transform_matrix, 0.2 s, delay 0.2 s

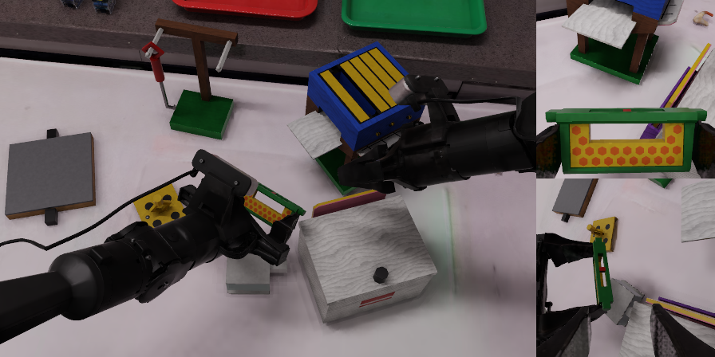R 347 -53 211, 14 75 -64, 57 -59 -57, 39. L 325 55 135, 67 -48 -57, -51 -85 12, 85. Camera 2 15 752, 51 6 -86, 11 -99 0
right matrix: 0.812 0.565 0.143 0.347 0.281 -0.595 0.753 -0.053 0.511 -0.572 -0.642 0.211; gripper: 0.039
left matrix: 0.541 -0.515 0.666 0.325 -0.214 -0.849 -0.483 0.055 0.814 0.119 -0.569 0.135; gripper: 0.085

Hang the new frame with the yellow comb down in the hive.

right matrix: 0.825 0.554 0.110 0.341 0.266 -0.552 0.790 -0.045 0.499 -0.623 -0.603 0.217; gripper: 0.040
left matrix: 0.442 -0.587 0.678 0.323 -0.168 -0.797 -0.580 0.021 0.881 0.142 -0.451 0.161; gripper: 0.044
